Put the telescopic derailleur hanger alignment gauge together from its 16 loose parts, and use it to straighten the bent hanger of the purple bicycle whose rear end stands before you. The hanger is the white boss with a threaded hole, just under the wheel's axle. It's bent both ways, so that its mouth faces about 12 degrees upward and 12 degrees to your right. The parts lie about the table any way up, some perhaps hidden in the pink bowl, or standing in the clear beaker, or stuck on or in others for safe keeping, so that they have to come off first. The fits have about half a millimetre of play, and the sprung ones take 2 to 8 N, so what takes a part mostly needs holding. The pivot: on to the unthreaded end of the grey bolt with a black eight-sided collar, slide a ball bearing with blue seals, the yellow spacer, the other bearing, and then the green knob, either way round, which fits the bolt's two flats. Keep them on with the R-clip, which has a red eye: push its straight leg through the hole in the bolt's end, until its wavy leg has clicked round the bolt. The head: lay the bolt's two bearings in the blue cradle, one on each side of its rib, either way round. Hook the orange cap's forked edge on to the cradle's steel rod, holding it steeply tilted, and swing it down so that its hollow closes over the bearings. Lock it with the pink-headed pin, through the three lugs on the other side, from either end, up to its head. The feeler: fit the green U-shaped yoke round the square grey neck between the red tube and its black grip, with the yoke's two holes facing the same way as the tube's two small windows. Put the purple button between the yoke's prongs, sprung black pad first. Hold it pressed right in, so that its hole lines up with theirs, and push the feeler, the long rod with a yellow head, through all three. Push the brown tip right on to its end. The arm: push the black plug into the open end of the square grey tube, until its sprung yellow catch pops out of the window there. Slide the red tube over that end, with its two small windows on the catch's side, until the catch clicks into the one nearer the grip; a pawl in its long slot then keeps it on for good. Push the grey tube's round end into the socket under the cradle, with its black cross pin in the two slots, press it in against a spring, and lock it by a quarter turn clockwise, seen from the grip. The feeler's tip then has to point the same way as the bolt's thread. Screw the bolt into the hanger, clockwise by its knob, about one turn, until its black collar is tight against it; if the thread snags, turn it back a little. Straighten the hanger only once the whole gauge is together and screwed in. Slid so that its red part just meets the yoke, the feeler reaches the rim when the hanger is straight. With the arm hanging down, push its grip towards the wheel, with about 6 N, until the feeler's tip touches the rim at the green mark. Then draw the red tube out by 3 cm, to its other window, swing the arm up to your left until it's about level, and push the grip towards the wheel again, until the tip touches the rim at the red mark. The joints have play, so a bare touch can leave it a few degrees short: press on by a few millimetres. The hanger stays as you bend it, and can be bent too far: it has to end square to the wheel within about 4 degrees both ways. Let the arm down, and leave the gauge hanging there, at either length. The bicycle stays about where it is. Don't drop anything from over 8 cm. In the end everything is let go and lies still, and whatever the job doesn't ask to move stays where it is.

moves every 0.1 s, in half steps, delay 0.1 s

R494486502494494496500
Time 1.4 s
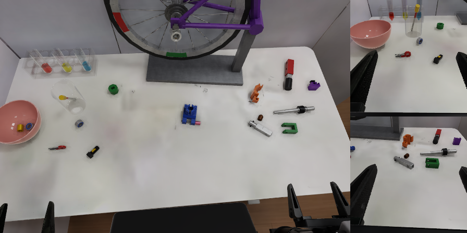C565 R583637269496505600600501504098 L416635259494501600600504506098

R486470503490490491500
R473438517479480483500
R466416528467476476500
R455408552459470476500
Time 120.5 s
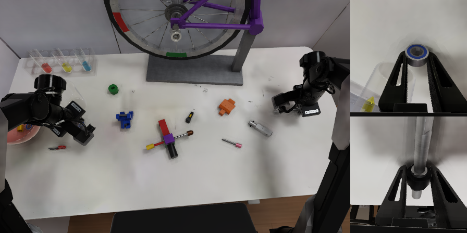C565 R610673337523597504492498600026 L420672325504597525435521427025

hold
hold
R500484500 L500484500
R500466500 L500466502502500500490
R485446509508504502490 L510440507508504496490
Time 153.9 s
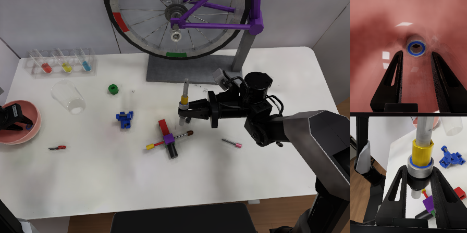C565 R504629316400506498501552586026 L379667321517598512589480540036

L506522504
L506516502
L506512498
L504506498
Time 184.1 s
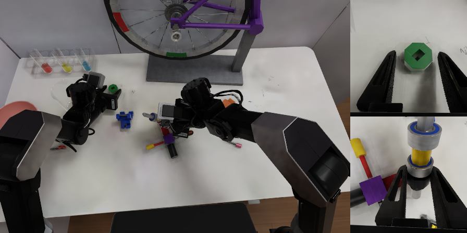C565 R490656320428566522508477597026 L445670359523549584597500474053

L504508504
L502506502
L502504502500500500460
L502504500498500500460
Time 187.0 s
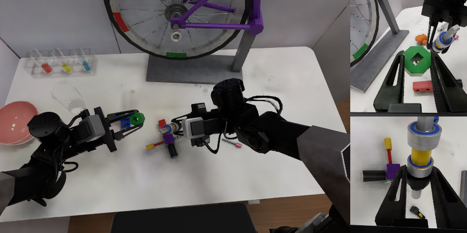C565 R500640309416554512485457589026 L480621305592507539535531412032

L546434418526538497490
L536470458518524497490
L528508493508510498490
L520526509
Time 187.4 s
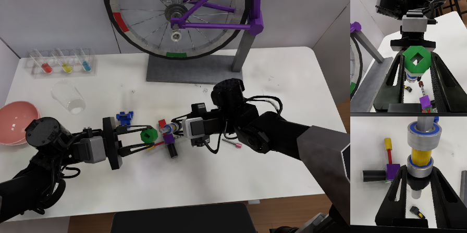C565 R500640309416554512485457589026 L489613292598501519516544412032

L513526511
L508512508
L504506504
hold
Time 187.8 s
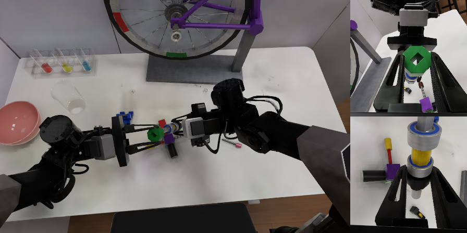C565 R500640309416554512485457589026 L491616294598502518515543411032

hold
hold
hold
L500496502
L498494504502502500490
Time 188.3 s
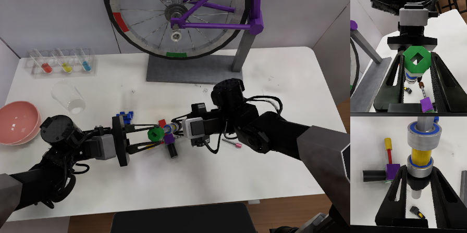C565 R500640309416554512485457589026 L491616294598502518515544411032

L500500506
L504506506500500502490
L504508504
hold
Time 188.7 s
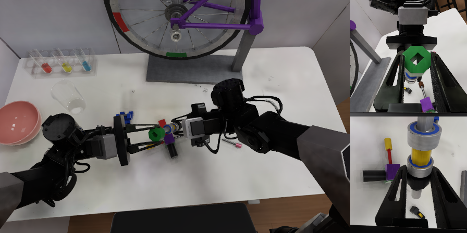C565 R500640309416554512485457589026 L492617295598503517514544411032

hold
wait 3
L496494500
L494490500500500498490
L498494500
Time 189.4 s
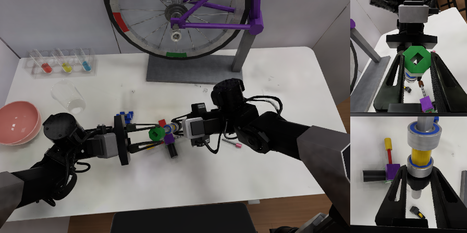C565 R500640309416554512485457589026 L492617295598503517514543411032

L502502502
L502506500
L502506500
hold
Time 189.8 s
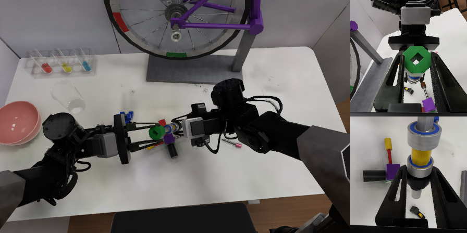C565 R500640309416554512485457589026 L492617296598502517515545412032

hold
hold
hold
hold
hold
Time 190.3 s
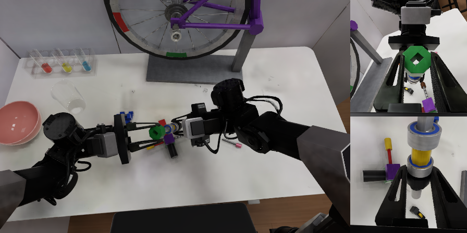C565 R500640309416554512485457589026 L492617296598502517515545412032

L500504500
L500508500
L502510502498502500490
L504508502
L506508504
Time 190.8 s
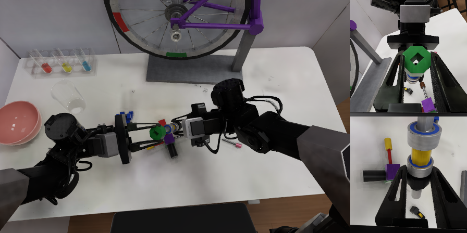C565 R500640309416554512485457589026 L492618296599502517514544411032

L508508506
L506510506498500500490
L506510504
L504506502
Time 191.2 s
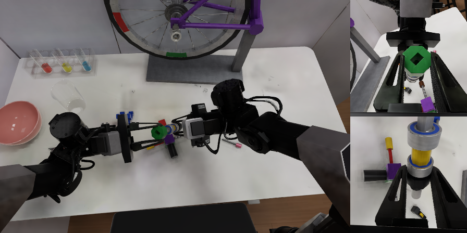C565 R500641308417554512485457589026 L493620297599502517514543411032

hold
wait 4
L502502502
L502506502
L506514506
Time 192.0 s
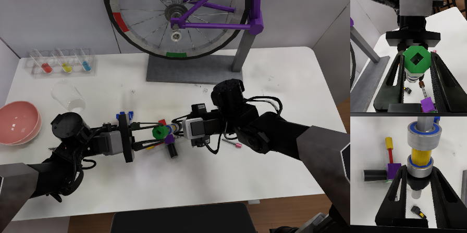C565 R500641308417554512485457589026 L493621297599502517514543411032

L508518508
L509520511
L509516511
L508512508
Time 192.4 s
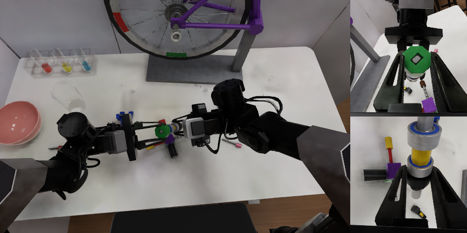C565 R500641309417554512486457589026 L495624299599502517514543411032

L504510504500500502490
L504510504502498500490
L504508504
L506510506
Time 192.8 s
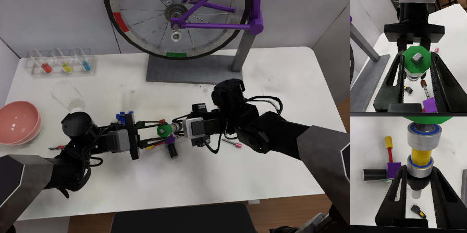C565 R500641309417554513486457589026 L496625300598502517515544411032

L504506504
L502504502
L498500500
L496498498
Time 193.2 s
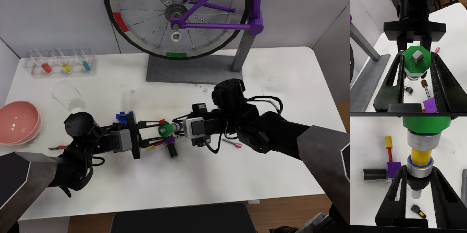C565 R500641309417554513486457589026 L496626301598502518515544411032

L496498498
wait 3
L500498498502502500514
L500498498502502500509
L500498498500500500507
hold
hold
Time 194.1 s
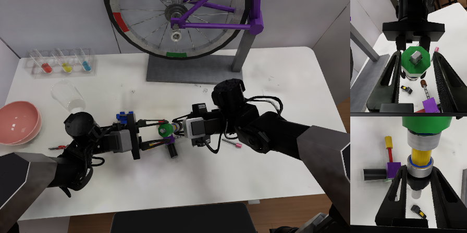C565 R500641309417554513486457589026 L496626300599502517514544411041

hold
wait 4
L486496497
L474494493
L456490494492496502500
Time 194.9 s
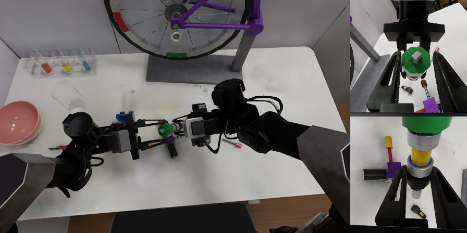C565 R500641309417554513486457589026 L495625300599501517515544412041

R502500500 L444488499484490501500
R540498502 L439490521468472500500
R576498506 L440500539452458501500
R574498510 L436508541444452499500
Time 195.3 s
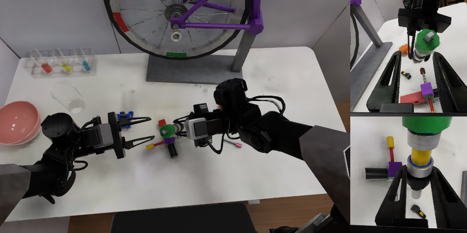C565 R503641308416553510484457589026 L485624302595507530527528408041

R552496509 L430510536442450497500
R526496503 L422514528444448495500
R512498499 L417516522446446495500
R504502498 L411516511450442493500
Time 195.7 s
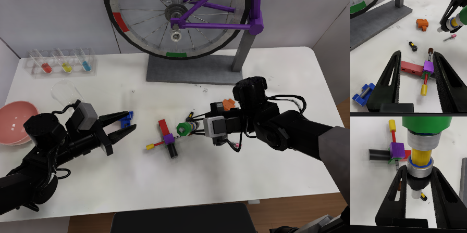C565 R511640309416554512485457589026 L470629309579524556560488421041

R502502498 L410516503452442492500
R502502498 L408518489454442490500
R502504498 L405520483456438490500
L407522477458438490500
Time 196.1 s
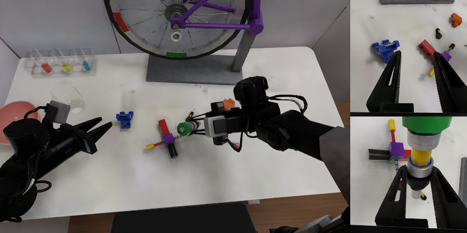C565 R512640309416554512486457589026 L452634309553544572584461462041

L411524475460440490500
L428534492455442486500
L443544509451444481500
L451550519449444481500
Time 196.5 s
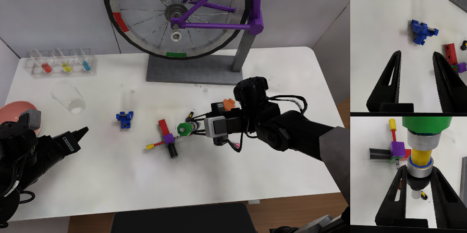C565 R512640309417554512486457589026 L436640306526564572585449515041

L453558518447442483500
L455554514449442485500
L455552510451440487500
L452548503454438494500
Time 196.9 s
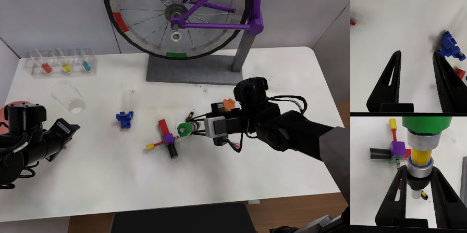C565 R512641309417554512486458589026 L426650308508585551561455565041

L452544497456440496500
L454540492458438500500
L453538488458436504500
L459530486464444506500
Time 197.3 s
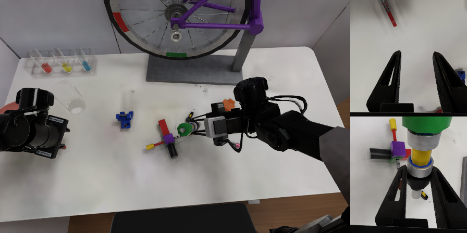C565 R512641309417554512486458589026 L417658306493597523521479595041

L461526486468450508500
L474516491478468505500
L484510497488484503500
L494506500496492502500
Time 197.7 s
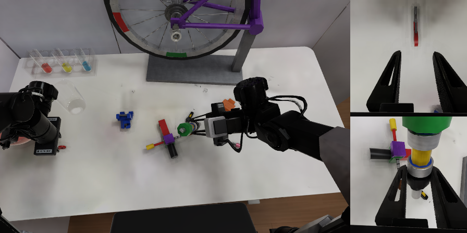C565 R512641309417554512486458589026 L410662303485599501493498600041

hold
hold
hold
hold
hold
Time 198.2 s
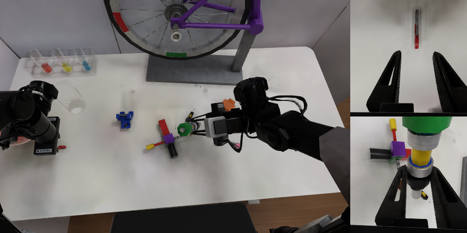C565 R512641309417554512486458589026 L410662303484599500490499600041

hold
hold
hold
L498510500500500500485
L498522500498498500485
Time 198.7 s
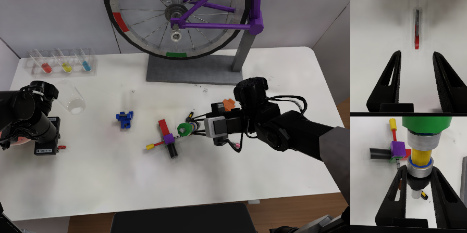C565 R512641309417554512486458589026 L410663303484599500490499600037

L498532498498498502491
L498534496
L498530496
L498524498498498500500
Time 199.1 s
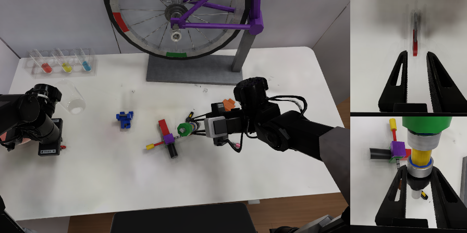C565 R512641309417554512486458589026 L410668304484599499489499599026

L498516498
L498514498
L498514498
L498516498
